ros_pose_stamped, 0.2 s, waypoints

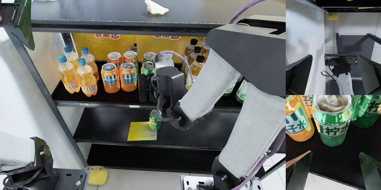R 338 -51 355, 93 25 -27, 26 -97 1, 87. L 190 278 608, 46 0 -89, 1 -100 0, 87. Camera -139 -32 790, 71 4 -71, 6 -100 0
right_pose: {position: {x: 0.3378, y: -0.0508, z: 0.3551}, orientation: {x: -0.790, y: -0.105, z: -0.599, w: 0.076}}
right_gripper: {position: 0.0868}
left_pose: {position: {x: 0.1902, y: 0.2776, z: 0.6079}, orientation: {x: 0.971, y: 0.005, z: 0.239, w: 0.001}}
left_gripper: {position: 0.0870}

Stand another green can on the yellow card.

right_pose: {position: {x: 0.3526, y: -0.0448, z: 0.3560}, orientation: {x: -0.788, y: -0.106, z: -0.602, w: 0.075}}
left_pose: {position: {x: 0.1901, y: 0.2775, z: 0.6080}, orientation: {x: 0.971, y: 0.005, z: 0.239, w: 0.001}}
